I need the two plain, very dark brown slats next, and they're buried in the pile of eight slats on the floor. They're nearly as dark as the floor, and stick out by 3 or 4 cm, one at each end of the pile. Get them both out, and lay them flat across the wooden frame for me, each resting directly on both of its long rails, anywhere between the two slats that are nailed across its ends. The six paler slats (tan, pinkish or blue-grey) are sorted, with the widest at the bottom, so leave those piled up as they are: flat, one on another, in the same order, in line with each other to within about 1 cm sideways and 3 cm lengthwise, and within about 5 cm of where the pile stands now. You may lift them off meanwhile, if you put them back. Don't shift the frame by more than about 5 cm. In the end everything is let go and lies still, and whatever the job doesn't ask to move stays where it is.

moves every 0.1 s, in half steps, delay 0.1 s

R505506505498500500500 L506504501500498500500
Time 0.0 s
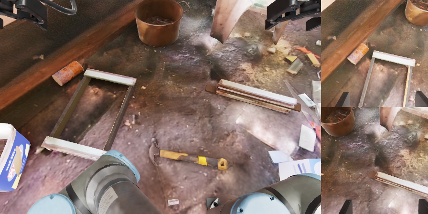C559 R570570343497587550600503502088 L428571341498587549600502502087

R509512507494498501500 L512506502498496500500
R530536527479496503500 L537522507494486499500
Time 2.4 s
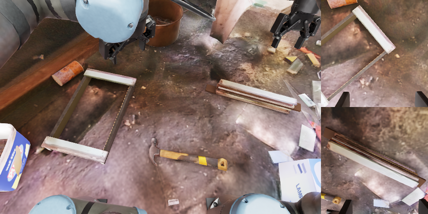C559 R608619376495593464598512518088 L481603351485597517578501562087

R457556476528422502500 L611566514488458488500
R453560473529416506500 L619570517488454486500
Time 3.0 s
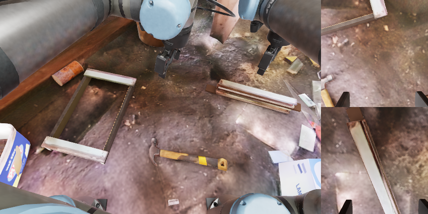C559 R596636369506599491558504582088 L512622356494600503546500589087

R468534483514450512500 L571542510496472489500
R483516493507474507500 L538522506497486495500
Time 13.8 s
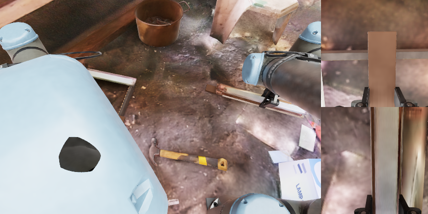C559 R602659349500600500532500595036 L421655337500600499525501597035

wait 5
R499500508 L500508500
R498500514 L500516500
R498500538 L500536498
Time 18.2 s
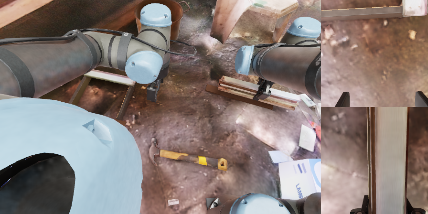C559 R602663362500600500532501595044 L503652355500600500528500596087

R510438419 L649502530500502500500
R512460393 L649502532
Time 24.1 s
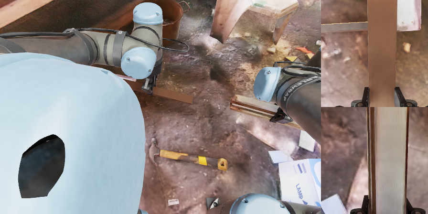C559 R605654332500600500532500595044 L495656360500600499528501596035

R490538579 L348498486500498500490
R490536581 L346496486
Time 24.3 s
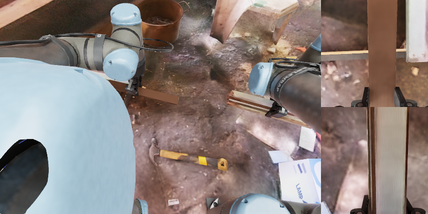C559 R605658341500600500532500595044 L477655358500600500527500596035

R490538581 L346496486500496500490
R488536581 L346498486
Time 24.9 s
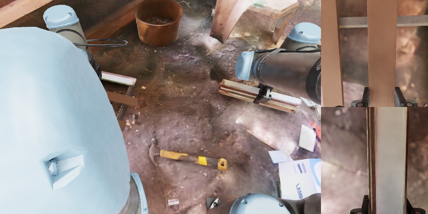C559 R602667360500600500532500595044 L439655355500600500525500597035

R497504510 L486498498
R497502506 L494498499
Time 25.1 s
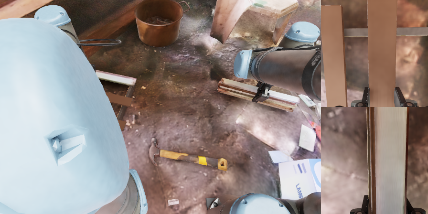C559 R602668362500600500532500595044 L436655354500600499524501597035

R497502504
hold
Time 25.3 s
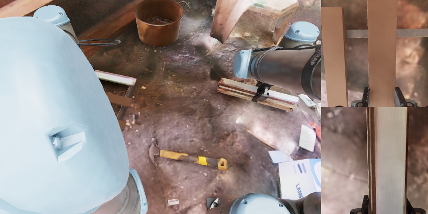C559 R602668362500600500532500595044 L436655354500600499525501597035

hold
hold
hold
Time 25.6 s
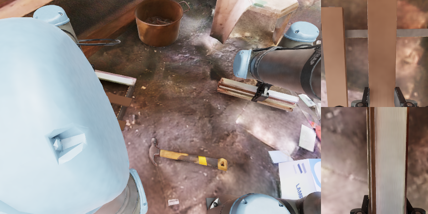C559 R602669363500600500532500595044 L436655354500600500525500597035

hold
R500506500 L500508500
R500512500 L500516500
R500526500 L500536500
R500536498 L500550498
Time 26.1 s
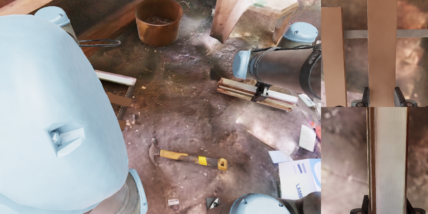C559 R602670363500600500532500595044 L436657355500600500525500597035

R501534496 L500546498
R501524496 L500534498
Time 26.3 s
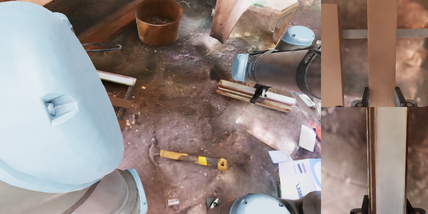C559 R602673363500600500532500595044 L436661355500600500525500597035

R501514496 L500520498
R500510498 L500516498
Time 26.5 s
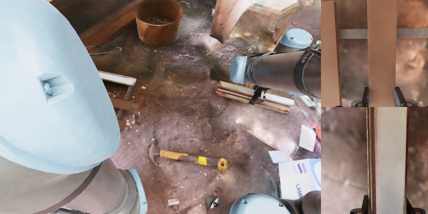C559 R602675363500600500532500595044 L435663355500600500525500597035

R500504498498500500519 L500506498500500500527
R500502498498500500519 L502504498500500500528
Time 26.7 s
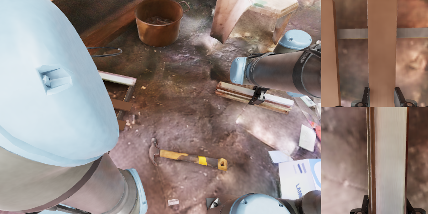C559 R602675363500600500532500595044 L435664355500600500525500597035

R500500498500500500519 L502502498500500500527
R500502498500500500511 L502502498500500500518
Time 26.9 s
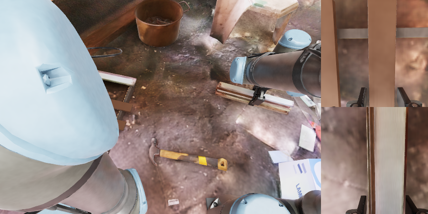C559 R602675363500600500532500595052 L435664355500600500525500597045

L500502498500500500505
hold
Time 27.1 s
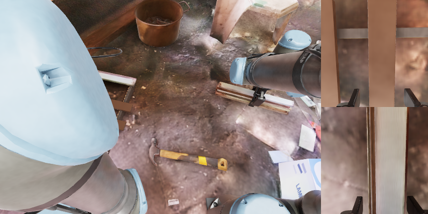C559 R602676363500600500532500595063 L436665354500600500525500597063

hold
hold
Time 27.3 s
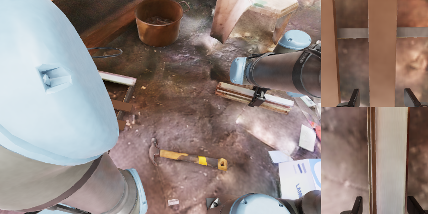C559 R602676363500600500532500595063 L436665354500600500525500597063

R500492500 L500492500
R500484500 L500486500
R500450500 L500452500
R500422502 L500424502
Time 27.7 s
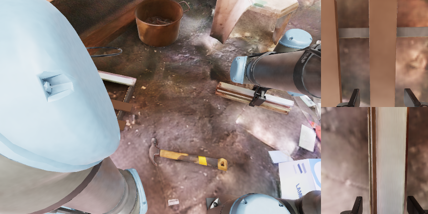C559 R602675362500600499532501595063 L436664354500600500525500597063

R498388502 L498388502
R498378502 L496378501
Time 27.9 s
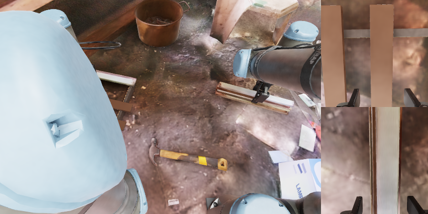C559 R602666362500600499532501595063 L436655354500600500525500597063

R472368510 L471368502
R451368519 L447368500
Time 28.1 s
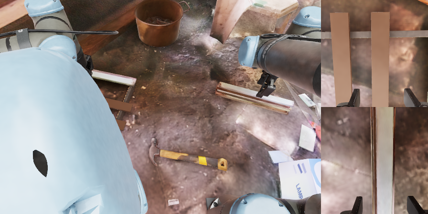C559 R601655363500600499532501595063 L435644354500600500525500597063

R444374520 L441376500
R458382514 L454384499
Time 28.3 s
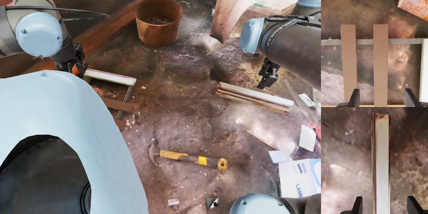C559 R597643365500600499532501595063 L430632354500600500525500597063

R477418507 L478418501
R490446503 L490446501
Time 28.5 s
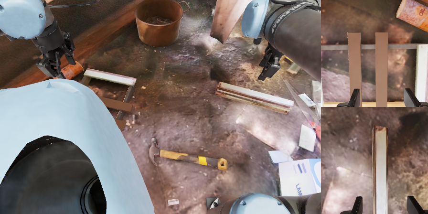C559 R594635365500600499532501595063 L427624354500600500525500597063

R500480500 L500478500
R500488500 L500488500
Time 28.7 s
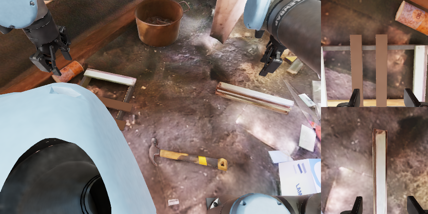C559 R593629366500600499532501595063 L426618354500600500525500597063

hold
hold
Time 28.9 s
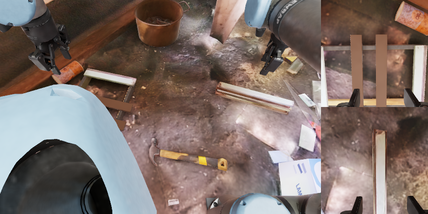C559 R593628366500600499532500595063 L426617354500600500525500597063

hold
hold
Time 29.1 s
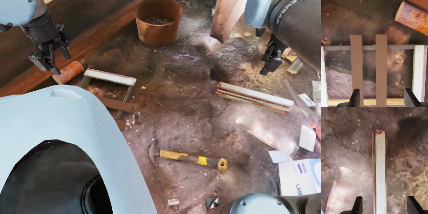C559 R593628366500600500532500595063 L426617354500600500525500597063

hold
hold
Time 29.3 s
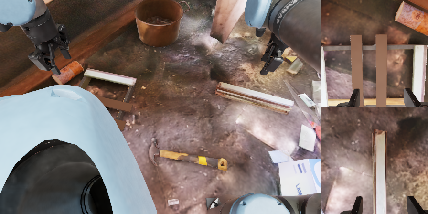C559 R593628366500600500532500595063 L426617354500600500525500597063

hold
hold
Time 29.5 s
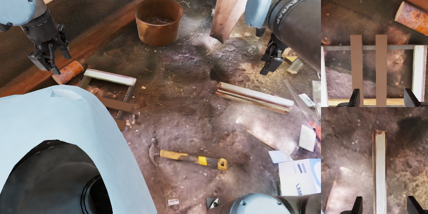C559 R593628366500600500532500595063 L426617354500600500525500597063

hold
hold
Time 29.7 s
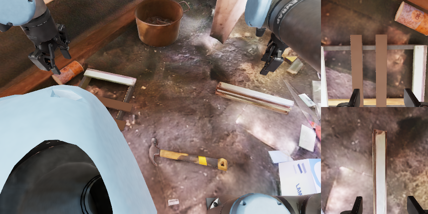C559 R593628366500600500532500595063 L426617354500600500525500597063

hold
hold
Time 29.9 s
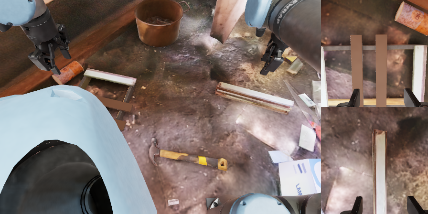C559 R593628366500600500532500595063 L426617354500600500525500597063

done
